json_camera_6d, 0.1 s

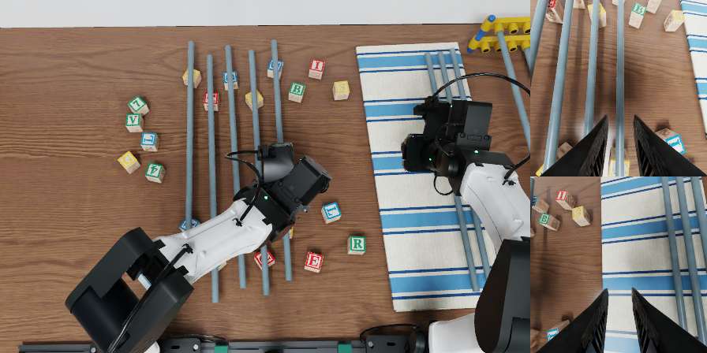R 292 -58 904, -15 -20 97, 99 0 15, 31. L 33 14 898, 7 -26 96, 99 -9 -9, 31. Camera 925, 0 -35 -94
{"right": {"position": [0.292, -0.058, 0.904], "rotation": [0.034, -0.980, -0.198, 0.988, 0.003, 0.154], "gripper": 0.031}, "left": {"position": [0.033, 0.014, 0.898], "rotation": [-0.109, -0.963, -0.248, 0.992, -0.088, -0.094], "gripper": 0.031}}

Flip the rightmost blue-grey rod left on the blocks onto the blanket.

{"right": {"position": [0.258, -0.084, 0.899], "rotation": [0.066, -0.979, -0.193, 0.977, 0.025, 0.211], "gripper": 0.031}, "left": {"position": [0.033, 0.014, 0.898], "rotation": [-0.109, -0.963, -0.248, 0.992, -0.088, -0.094], "gripper": 0.031}}
